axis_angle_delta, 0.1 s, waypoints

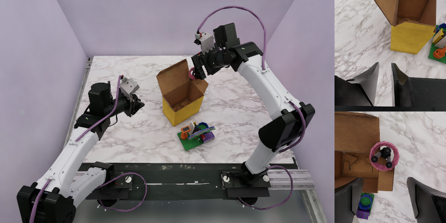R 414 -114 267, 55 39 -74, 61 -79 4, 75. L 285 156 218, 62 -69 -36, -74 -67 1, 20. Camera -107 49 848, 48 -1 -88, -1 -100 0

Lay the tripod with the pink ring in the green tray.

right position: 1.2 1.1 -1.3; rotation: -0.91 -0.39 -0.13 0.3; gripper: 7.6
left position: 0.0 0.0 0.0; rotation: 0.78 0.02 -0.63 0.4; gripper: 2.0
